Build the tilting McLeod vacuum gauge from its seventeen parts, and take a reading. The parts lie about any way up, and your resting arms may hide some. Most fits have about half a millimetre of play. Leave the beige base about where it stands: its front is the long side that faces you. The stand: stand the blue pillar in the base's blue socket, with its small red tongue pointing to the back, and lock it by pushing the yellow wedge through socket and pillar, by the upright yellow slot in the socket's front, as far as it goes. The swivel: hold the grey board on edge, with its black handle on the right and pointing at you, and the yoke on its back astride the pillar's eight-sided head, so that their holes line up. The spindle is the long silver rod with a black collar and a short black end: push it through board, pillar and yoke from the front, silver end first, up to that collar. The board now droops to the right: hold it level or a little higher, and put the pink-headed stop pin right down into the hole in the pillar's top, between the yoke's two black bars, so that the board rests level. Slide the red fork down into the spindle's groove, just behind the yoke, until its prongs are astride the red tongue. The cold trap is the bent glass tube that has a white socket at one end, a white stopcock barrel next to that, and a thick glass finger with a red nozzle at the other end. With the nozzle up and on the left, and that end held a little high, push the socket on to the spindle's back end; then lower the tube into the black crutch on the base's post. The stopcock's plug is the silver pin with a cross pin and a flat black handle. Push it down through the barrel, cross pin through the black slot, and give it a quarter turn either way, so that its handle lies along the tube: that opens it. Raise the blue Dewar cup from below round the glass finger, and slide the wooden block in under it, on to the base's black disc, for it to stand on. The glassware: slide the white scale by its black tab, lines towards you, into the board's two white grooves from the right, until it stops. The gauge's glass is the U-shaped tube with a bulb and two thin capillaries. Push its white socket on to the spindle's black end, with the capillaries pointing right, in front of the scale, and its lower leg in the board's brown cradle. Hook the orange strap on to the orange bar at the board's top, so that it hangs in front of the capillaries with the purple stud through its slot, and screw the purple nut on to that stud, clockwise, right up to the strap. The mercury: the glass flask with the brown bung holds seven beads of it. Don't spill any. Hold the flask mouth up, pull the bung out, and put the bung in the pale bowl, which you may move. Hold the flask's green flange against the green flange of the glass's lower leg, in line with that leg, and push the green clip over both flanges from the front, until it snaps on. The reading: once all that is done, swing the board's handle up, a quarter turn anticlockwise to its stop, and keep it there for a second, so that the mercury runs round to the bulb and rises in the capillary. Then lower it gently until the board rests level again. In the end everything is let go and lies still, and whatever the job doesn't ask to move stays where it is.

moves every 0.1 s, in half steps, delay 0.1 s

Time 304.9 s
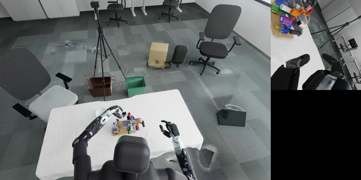C551 R552738360437530572525421555028e591758264 L475750389550586508482501598038e413724317

L504510500
L504512501
L502510500
L502510500
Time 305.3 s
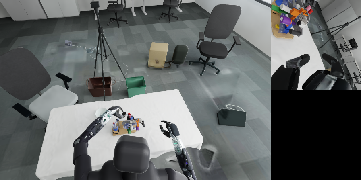C551 R552738360437530572525421555028e591758264 L476752389550586508482501598038e413725317

L504510500
L504512500502500498500
L502510500
L502510500
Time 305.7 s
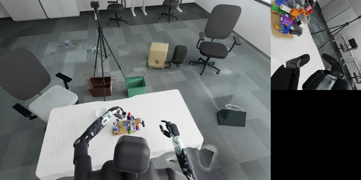C551 R552738360437530572525421555028e591758264 L477754389550586509483500598038e414726317

L502508502
L504510501
L502510502
L502510500
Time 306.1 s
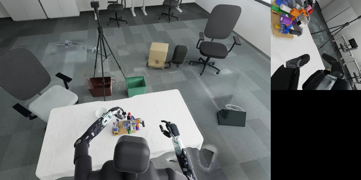C551 R552738360437530572525421555028e591758264 L477755389551586509482500598038e415727317

L502512500
L502510500
L502506498
L501504496
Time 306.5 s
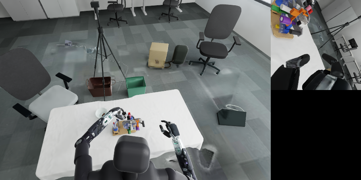C551 R552738360437530572525421555028e591758264 L478757389551586509482500598038e415728317

L501502494
L499502494
L500502496
L498502496
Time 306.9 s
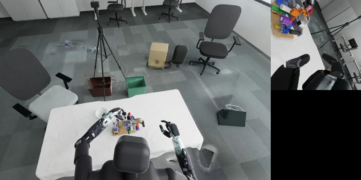C551 R552738360437530572525421555028e591758264 L479757388551586509483500599038e415728316

L498502496
L499502494
L500500500
hold
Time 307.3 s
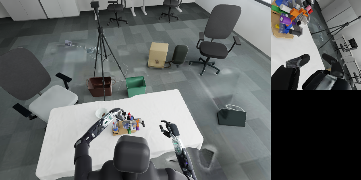C551 R552738360437530572525421555028e591758264 L478757387551586509482500598039e415728316

hold
hold
hold
L494486503
L489474507
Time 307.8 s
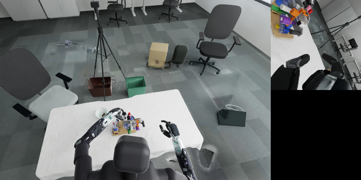C551 R552738360437530572525421555028e591758264 L478757388551586509482500598039e414728316

L479452507
L474440501
L465448490510494497500
L457462479513492494500
